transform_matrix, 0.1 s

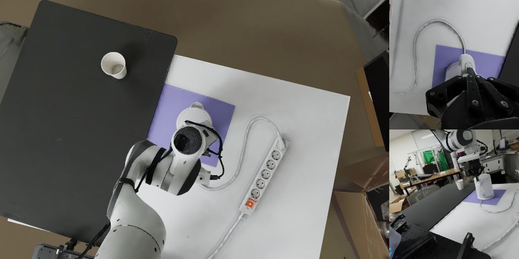R 608 -114 190, 0 0 -100, -7 100 0, 0. Camera 533 -151 1343, 13 3 -99, 24 -97 0
matrix: -0.998 -0.069 -0.003 0.608 -0.069 0.998 -0.001 -0.114 0.003 -0.001 -1.000 0.190; gripper: 0.000

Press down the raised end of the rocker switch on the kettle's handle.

matrix: -0.997 -0.071 -0.003 0.611 -0.071 0.998 -0.002 -0.113 0.003 -0.002 -1.000 0.185
